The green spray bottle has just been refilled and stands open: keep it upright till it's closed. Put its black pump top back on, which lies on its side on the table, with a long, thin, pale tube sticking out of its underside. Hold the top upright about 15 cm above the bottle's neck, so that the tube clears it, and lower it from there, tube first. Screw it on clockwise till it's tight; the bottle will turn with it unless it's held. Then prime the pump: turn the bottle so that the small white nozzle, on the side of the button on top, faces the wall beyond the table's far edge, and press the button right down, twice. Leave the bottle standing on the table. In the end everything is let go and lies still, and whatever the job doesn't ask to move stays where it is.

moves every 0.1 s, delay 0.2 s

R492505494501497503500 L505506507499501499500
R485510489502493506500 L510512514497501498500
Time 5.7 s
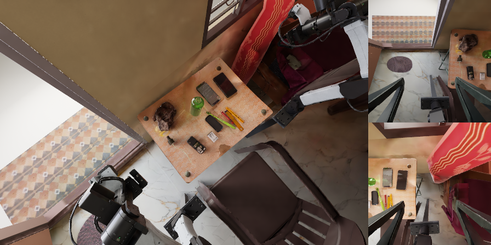C574 R616663391471589534577500564098 L451664240471590533574499568098

R476515482503489510500 L515519522495501496500
R467512477505486515500 L516523526495500496500
R472504484505489514500 L508518518496498497500
R469503485505489515500 L507519519496497498493
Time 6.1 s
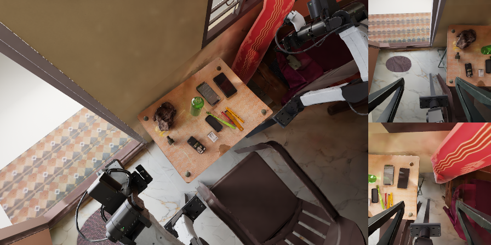C574 R613670387467589532573503569098 L456667245476592531577499564098

R466505486506488516500 L509520523496497498493
R467508483505488515500 L511521525496498498500
R465507481505487517500 L513524527495498497500
R463505482506487518500 L512525527495497497500
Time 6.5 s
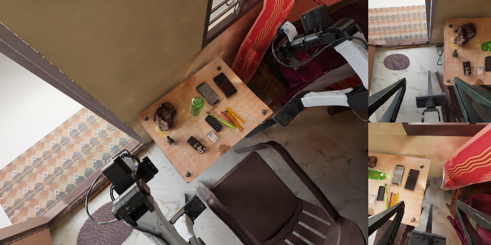C574 R606676381454584530563508577098 L461673252480594527579499562092

R465505482505487517500 L512523526495497497500
R464504482505487518500 L513525527495497497493
R462503482506486519500 L514526528495497497493
R464502482505487518500 L513524525495497497500
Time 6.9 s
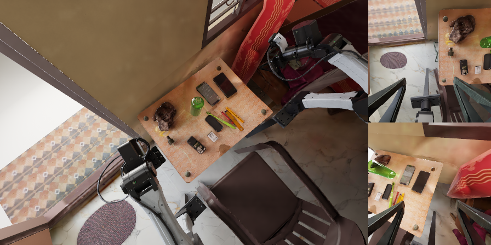C574 R597682374441577525552512585098 L467680260485597521580499560090

R463502481505486519500 L513526525495498497500
R461501481506486520500 L513527525495498497500
R464500482506487519500 L512524522495498498500
R462498481506487520500 L512525522495498498493
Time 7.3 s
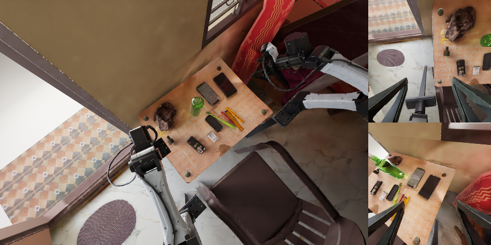C574 R588689368429568518538516591098 L472688269490598515581499559085

R460497482506486521500 L511525522496498498493
R463497483505487520500 L510522520497498498500
R462499483505486520500 L509523520497499498500
R460499482505486521500 L510525519497499498500
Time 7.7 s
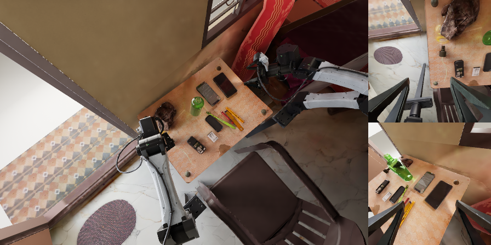C574 R579696361419558510524516596098 L477696275493599509582500558079

R462497482505486520500 L509524518498499498500
R461496481506486520500 L510525518498499498494
R460493481506485522500 L510527517497499497494
R462493481506486522500 L510526514497499497500
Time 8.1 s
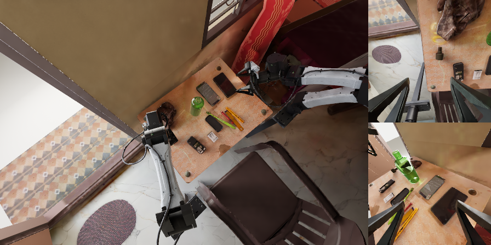C574 R570703356413549500510517598098 L480704280495600505582501557077

R463495480506485522500 L509526513497500497500
R462493479506485523500 L509523512498500497500
R464490480506485523500 L509520510498499497500
R468489480506486522500 L509520509497499497500
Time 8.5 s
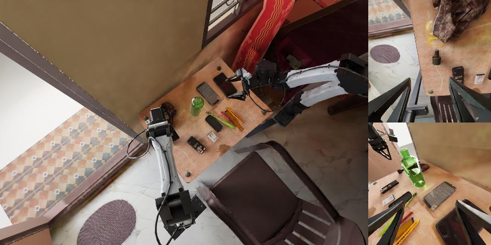C574 R559710351408538490495515599098 L482711284496600502583502556073

R471484483506488521500 L508518508497499497500
R473481485506489520500 L507515507498499497500
R475480487505490518500 L506511507
R482480491504493515500 L505506506
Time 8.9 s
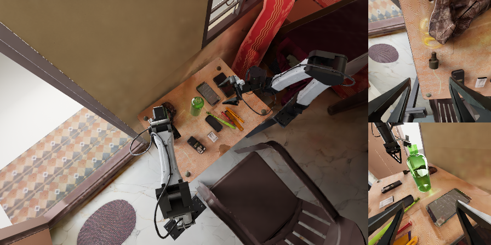C574 R551715345406528479482511598098 L484717287498600499583502555073

R486484491503493512500 L505504504
R488487491503494511500 L504503503
R487491491502494509500 L504503502
R488493491502494508500 L503503501
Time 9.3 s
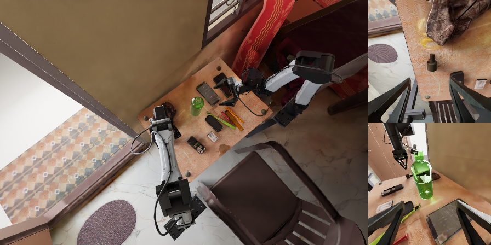C574 R547714343405519475476507597098 L484718288499600500583501555073

R488493491502494508500 L503503501
R488493492502494508500 L503503501
R490494492502495507500 L503503501
R493493493501496505500 L503503501
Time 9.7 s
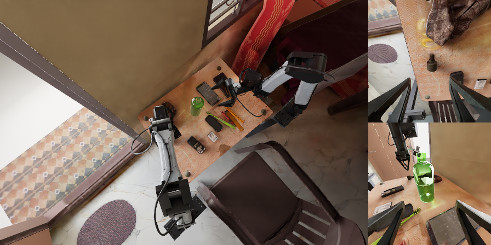C574 R544714342405515472472504596098 L484718288499600500583501555073

R495492494501497505500 L503503501
R495492495501497504500 L503502501
R495493496501497504500
R495495496501497503500
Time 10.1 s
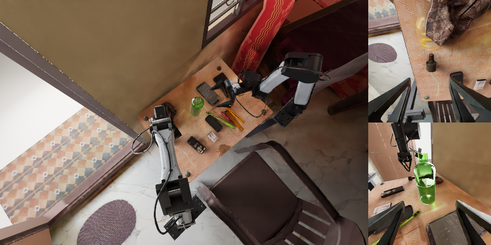C574 R543714341405513470470503595098 L485719288500600499583501556073

R496495496501497503500
R496496496500498502500
R496496496500498502500
R496496496501498502500
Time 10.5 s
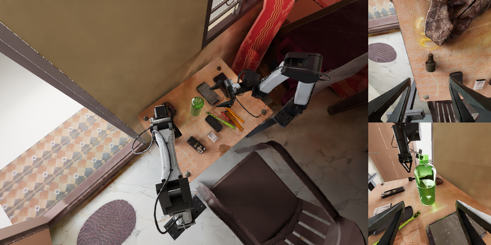C574 R543714341406512469470503595098 L485719288500600499583500556073

R496496497501498502500
R496496497501498502500
R496496497500498502500
R496496497501498502500
R496496497501498502500
R496496497501498502500
R496496497500498502500
R496496497501498502500
R497497497
R498498496
R498498496
R498498497
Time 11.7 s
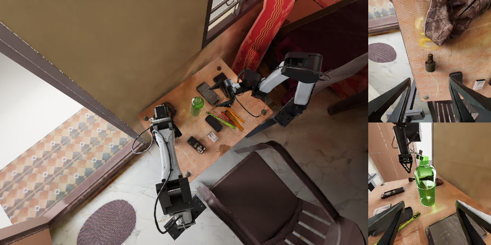C574 R542713341406511469469502595098 L485719288500600499583500556073

R498498497
R498498497
R498498497
R498498497
R489499493500499504500 L501506500
R481500488499499506500 L502513500500501500500
R473501486498499507500 L502521500
R470499487497501507500 L503527498
R467496491497503508500 L502530497
R468495493497504508500 L502528498
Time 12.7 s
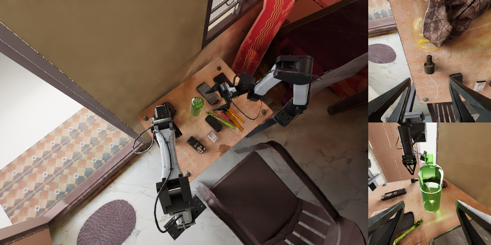C574 R537715336407508465464501593098 L486722289500600500583500556073

R474497496497504506500 L501523500
R479498498497504504500 L501519500
R482498500497504503500 L500517500
R484499500498503502500 L500515498
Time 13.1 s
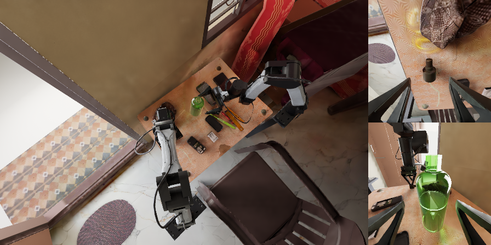C574 R527715331407501464464500593098 L486729289500600499583500555073

R487500501498503502500 L500514497
R489502501498503501500 L501513496499501500477
R490503501498503500500 L501512495499501500477
R490503501498503500500 L501512495498501500488
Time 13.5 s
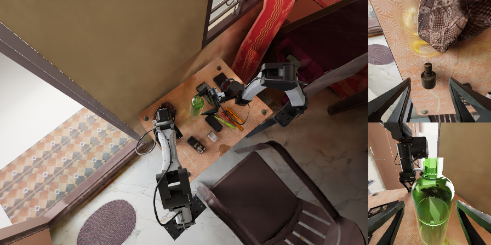C574 R522714330406498465465499594098 L486732290500600500583500555068

R490502501498502500500 L501512495
R491504501498502500500 L500512495
R494505502498502499500 L500509495
R496506502498502498500 L500507494
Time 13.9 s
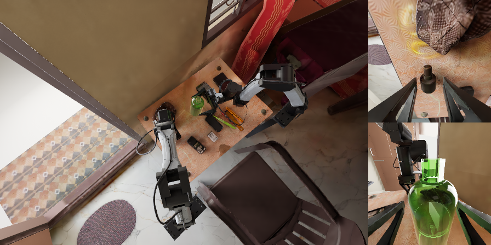C574 R519714329406496465465499594098 L486734290500600500583500555051

R498505503498502498500 L501506494
R498504503498502498500 L501506493
R498505503498502498500 L501506493
R498505503498502498500 L501506493
R498505503498502498500 L500505494
R498505503498502498500 L500505494
R498505503498502498500 L500504494
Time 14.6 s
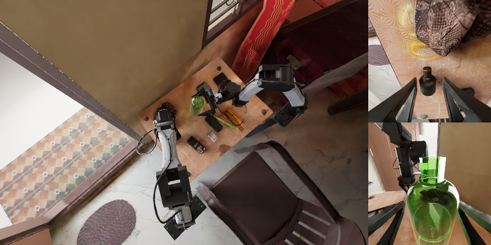C574 R519714329406496465465499594098 L486735290500600500583500555051

R498504502 L500504495
R499504502 L500504495
R499502501 L500503496
L500503496
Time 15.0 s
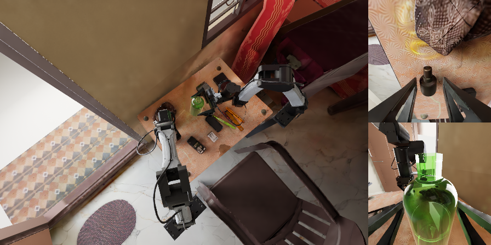C574 R518715330406497467467501594098 L486735289500600499583500555051

L500503496
L500503496
L500503496
L500503496
L500502497
hold
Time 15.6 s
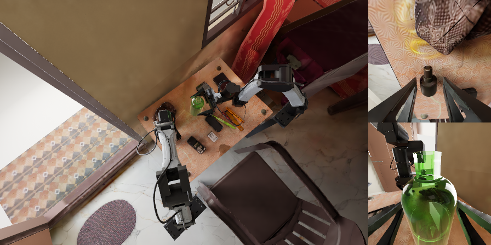C574 R518715330406497467467502594098 L487736289500600499583500555051

hold
hold
R503500501501500500491 L500504499
R505500502501500500491 L500508497
R505500502500500500486 L500508497500500500491
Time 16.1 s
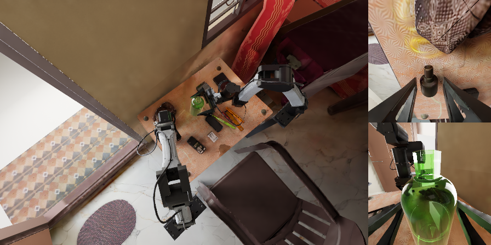C574 R518715330406497467467502594096 L487736288500600498583501555051

R505500502500500500490 L500504499501500500491
R505500501500500500495 L499501502
R505500502 L499500502
R505501501 L499499502
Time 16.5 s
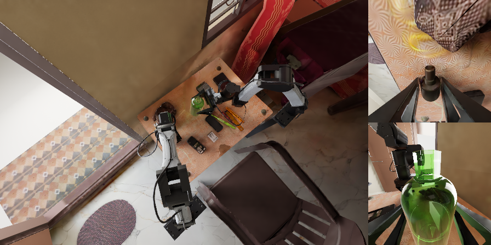C574 R518715330406497467467502594081 L487739287500600498583501555042

R505501502
R505500502501500500490 L499498501500500500493
R505500501501500500490 L499498501500500500493
R505501501501500500460 L499498501500500500461
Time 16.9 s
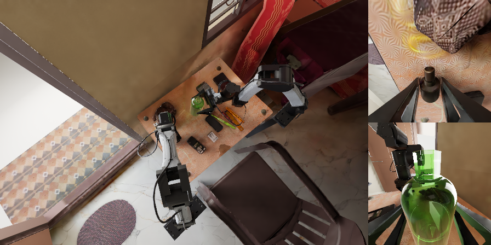C574 R518715330406497467467502594079 L487739288500600499583501555040

R505500502500500500460 L499497501500500500464
R505500501500500500460 L499498501500500500470
R505500501500500500460 L499498502501500500471
R505501501501500500460 L499497502501500500471
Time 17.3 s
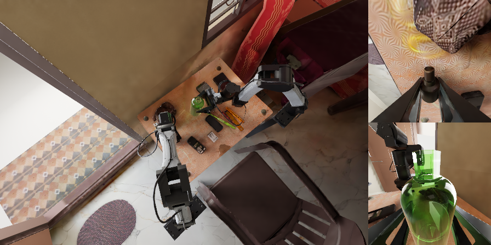C574 R518715330406497467467502594065 L487739288500600499583500555030

R505501501 L499488503
R505501501 L499478503
R505500501 L500463506505501502490
R505500501 L502452508508502503490
R504500501 L502457506508502503490
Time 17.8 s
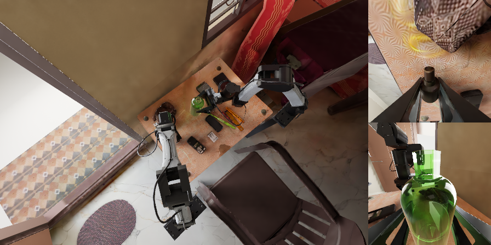C574 R518715330406497467467502594065 L487737288500600498583501555030

R504500501 L504451509510503504490
R504501501 L503448511512504505490
R504501501 L503448510512504506490
R504501501 L503443512515505507490
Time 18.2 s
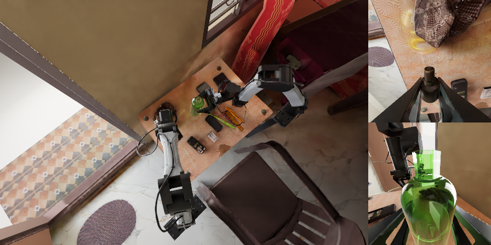C574 R518715330406497467467502594065 L489728289499600504585498553030

R504500501 L503441513517505508490
R504500501 L503441514518505508490
R503501501 L503439515519505509490
R503501501 L503439516519505509490
